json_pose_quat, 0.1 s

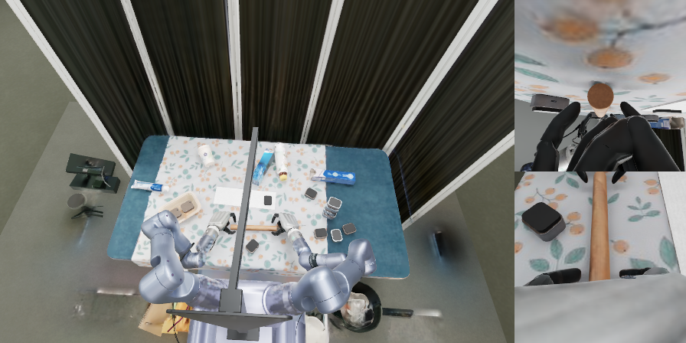R 347 -89 25, -7 76 -64, 100 5 -5, 44, tips -13 90 125, -25 126 141, -30 80 93, -38 85 71, -52 85 59. L 337 92 24, 0 -82 -57, 100 4 -6, 43, tips 22 89 121, 42 127 137, 34 78 80, 43 82 63, 56 84 49. Camera -140 -34 1329, 52 3 -86, 7 -100 1
{"right": {"position": [0.347, -0.089, 0.025], "rotation": [0.322, -0.633, -0.648, -0.275], "gripper": 0.044, "thumb": [-0.013, 0.090, 0.125], "index": [-0.025, 0.126, 0.141], "middle": [-0.030, 0.080, 0.093], "ring": [-0.038, 0.085, 0.071], "little": [-0.052, 0.085, 0.059]}, "left": {"position": [0.337, 0.092, 0.024], "rotation": [0.315, 0.604, 0.650, -0.337], "gripper": 0.043, "thumb": [0.022, 0.089, 0.121], "index": [0.042, 0.127, 0.137], "middle": [0.034, 0.078, 0.080], "ring": [0.043, 0.082, 0.063], "little": [0.056, 0.084, 0.049]}}

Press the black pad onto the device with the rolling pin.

{"right": {"position": [0.348, -0.087, 0.022], "rotation": [0.321, -0.633, -0.648, -0.275], "gripper": 0.042, "thumb": [-0.014, 0.090, 0.125], "index": [-0.025, 0.127, 0.141]}, "left": {"position": [0.336, 0.093, 0.019], "rotation": [0.314, 0.604, 0.651, -0.337], "gripper": 0.042}}
